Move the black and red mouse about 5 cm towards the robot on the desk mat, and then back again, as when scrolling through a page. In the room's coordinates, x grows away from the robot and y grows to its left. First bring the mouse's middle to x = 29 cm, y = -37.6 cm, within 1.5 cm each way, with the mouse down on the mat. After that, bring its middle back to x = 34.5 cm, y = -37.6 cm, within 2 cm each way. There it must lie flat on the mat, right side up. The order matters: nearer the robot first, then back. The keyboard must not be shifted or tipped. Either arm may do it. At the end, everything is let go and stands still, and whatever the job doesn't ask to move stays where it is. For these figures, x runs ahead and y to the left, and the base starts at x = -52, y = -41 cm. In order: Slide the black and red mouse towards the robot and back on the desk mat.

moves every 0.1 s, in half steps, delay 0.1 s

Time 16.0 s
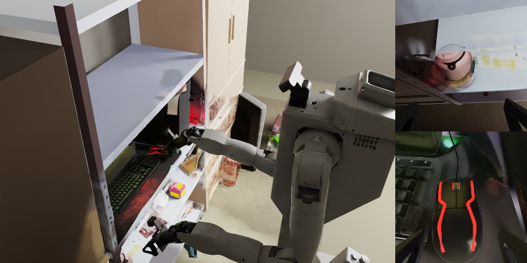C535 R452817663425563522529501596079e593805614 L443846533425563521539516591089e586814484 E500544

R484510502
R489516509
R490514508
R491510506
R491508506
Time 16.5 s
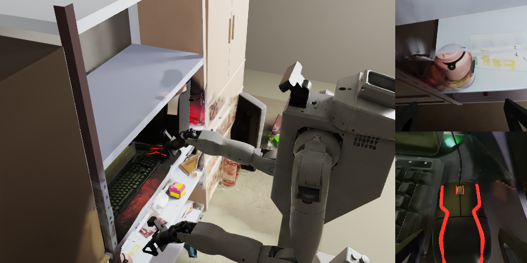C535 R449819663425562522529501596079e591804615 L443846533425563521539516591089e586814484 E500544

R491510504
R491510504
R494506500502500499480
R497500497500500500480
R499498496500500500489
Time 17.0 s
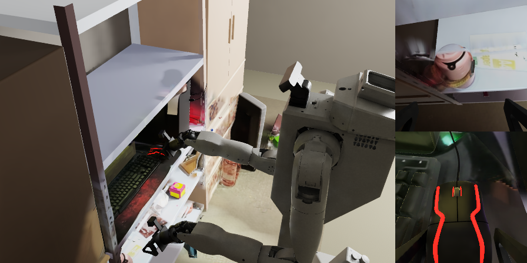C535 R447821664425562522529501596065e589803615 L443846533425563521539516591089e586814484 E500544

R500498500500500500494e502500510
R500498500500500500494e502500510
R500498500500500500494
R499500503500500500504
hold
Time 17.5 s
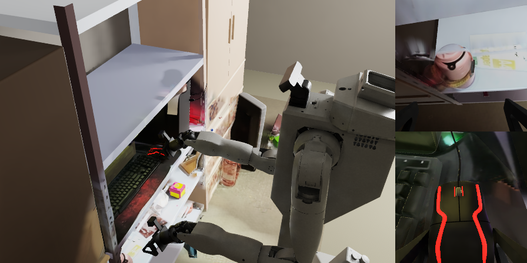C535 R447821664425562522529501596065e590803615 L443846533425563521539516591089e586814484 E500544

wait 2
R509500501500502500500
R516502498500504500500
R532504494500508500500
R542508492500510500500
R533510487500506500500
R526510483498504501500
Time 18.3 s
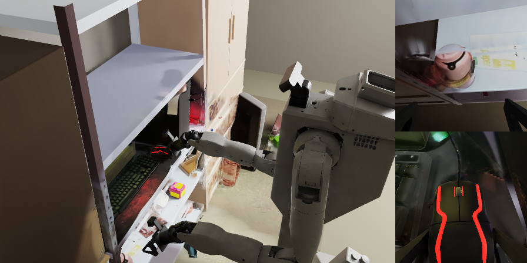C535 R454821664426562527534500594065e594805613 L443846533425563521539516591089e586814484 E500544

R523508488497506499500
R522506491e519508494
R518506491500504500500e520508501
R515506494
R518508501502504499500
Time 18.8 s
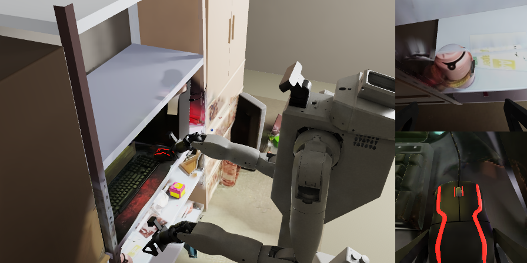C535 R457821662427562529538501593065e598807610 L443846533425563521539516591089e586814484 E500544

R519508499
R518510497499504498500
R512510497
R507510497e508502503
R505508496e507502506
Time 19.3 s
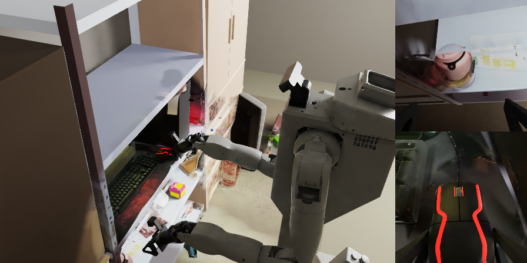C535 R460821663428561531540501592065e600808609 L443846533425563521539516591089e586814484 E500544

R505508496
R504508499
R504508499
R504506499
R504506499
R502506499
R502504499
R502504499
hold
R502504499
R502504499
R501504497
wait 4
R490496502
R483492507
R467492513
R457492517
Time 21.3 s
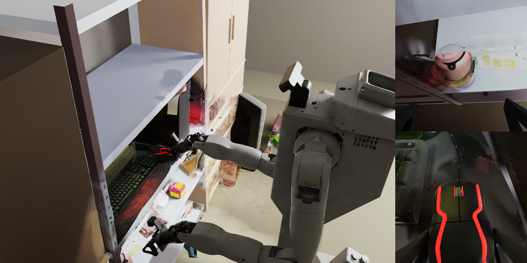C535 R458821663428562531540500592065e598807611 L443846533425563521539516591089e586814484 E500544

R463494515
R468492513e477488522
R472492511e481488523
R475492512
R478492515
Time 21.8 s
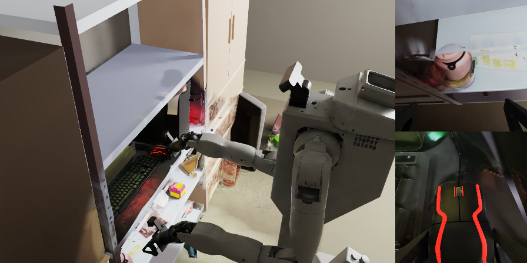C535 R451821665428563530539500592065e592804614 L443846533425563521539516591089e586814484 E500544

R482492514
R483494511
R482496509
R480498510e489490520
R486496508e492494518
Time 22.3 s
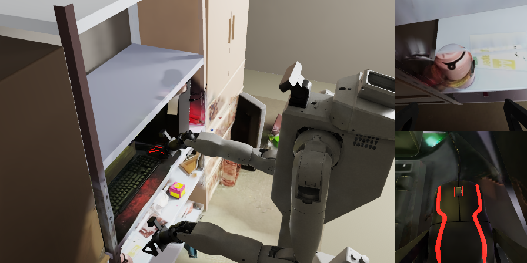C535 R448821666428562531540501592065e590803616 L443846533425563521539516591089e586814484 E500544

R492496507
R499496507
R499496507
R499496507
R499496507
R498498505
R498498505
R499498503
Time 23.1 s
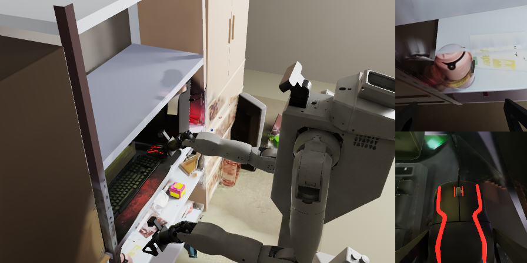C535 R447821666428562530539501592065e589802618 L443846533425563521539516591089e586814484 E500544

hold
hold
R499498503501500502514
R499498503500500500512
R500498500500500500509
R497494499
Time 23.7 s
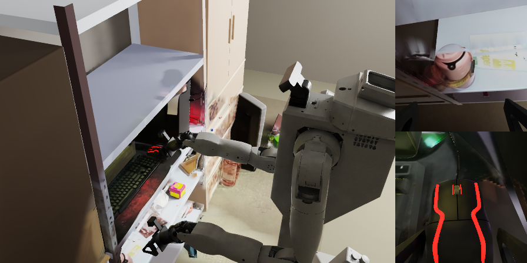C535 R447822667428563531540500592076e589802618 L443846533425563521539516591089e586814484 E500544

R497494497
R497496497
R502484495501500504500
R509470494
R524452486504498509500
R536442483504498511500
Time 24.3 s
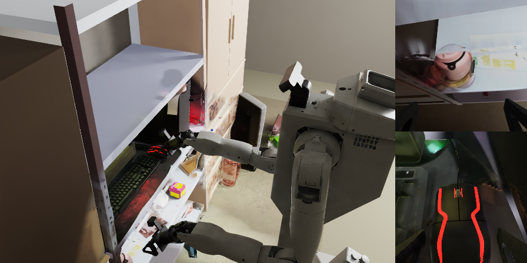C535 R449816666426560531539501592076e592804617 L443846533425563521539516591089e586814484 E500544

R557442475505500513500
R568450470505500513500
R554468474504498509500e562520503
R533492485e540510514
R518498497
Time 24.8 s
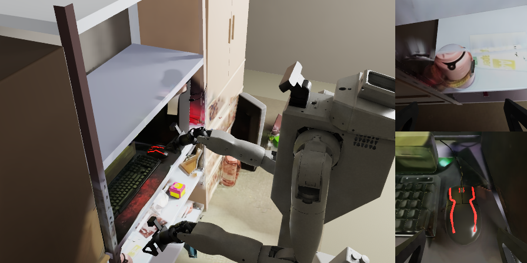C535 R460806660421552532538501592076e603808615 L443846533425563521539516591089e586814484 E500544

R514490498501502504500
R512488493
R513496490e520504511
R514498492501498502500e522502517
R507494497
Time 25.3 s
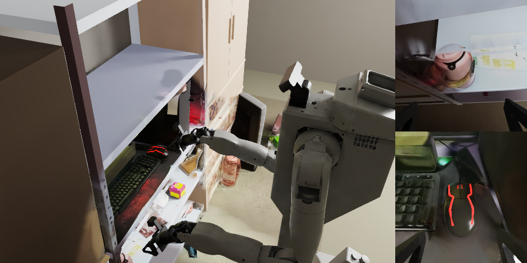C535 R463804658420550533538501592076e607809617 L443846533425563521539516591089e586814484 E500544

R506498504
hold
hold
hold
hold
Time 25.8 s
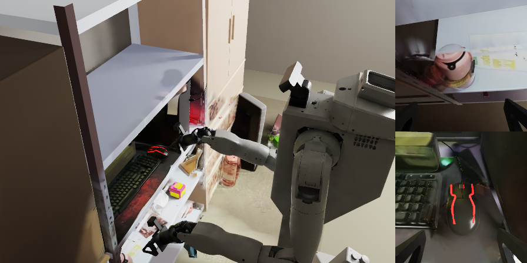C535 R464803659420550533538501592076e608809618 L443846533425563521539516591089e586814484 E500544

hold
hold
hold
hold
hold
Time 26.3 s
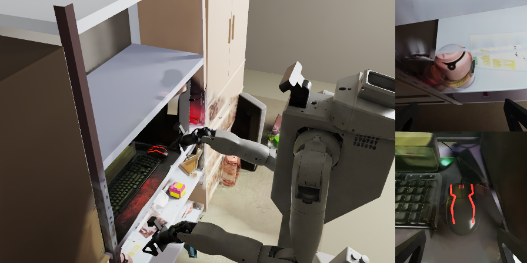C535 R464803659420550533538500592076e608809618 L443846533425563521539516591089e586814484 E500544

hold
hold
hold
hold
